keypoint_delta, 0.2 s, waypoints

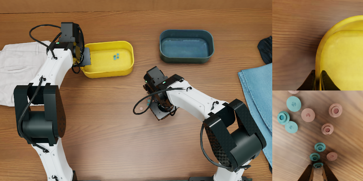R 102 890 248, 2 100 -2, 84 -1 55, 10. L -225 854 453, -4 93 38, 99 0 10, 4. Camera 905, 0 94 35, 100 0 0

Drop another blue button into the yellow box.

R498476501499500522482500511 L500500500496500500505500501
